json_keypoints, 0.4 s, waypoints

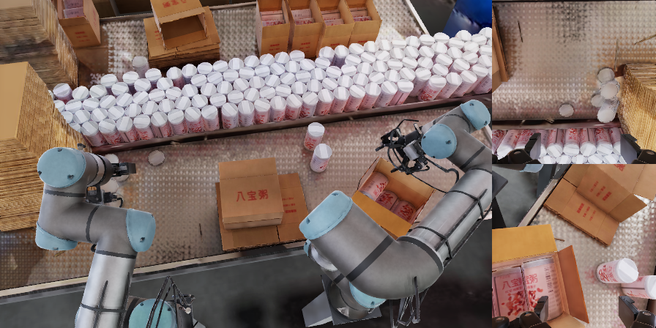R 357 -463 267, 15 38 -91, 85 42 32, 78. L 372 360 404, 43 0 -90, 2 100 1, 87. Camera -116 70 1254, 47 -8 -88, -16 -99 0
{"right": {"points": [338.3, -508.4, 376.4, 315.0, -483.8, 251.2, 398.3, -442.1, 282.4]}, "left": {"points": [320.7, 360.3, 512.1, 373.3, 414.0, 404.3, 371.3, 306.6, 403.3]}}

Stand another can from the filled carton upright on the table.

{"right": {"points": [272.2, -513.7, 355.0, 267.5, -525.8, 225.9, 338.9, -464.3, 255.3]}}
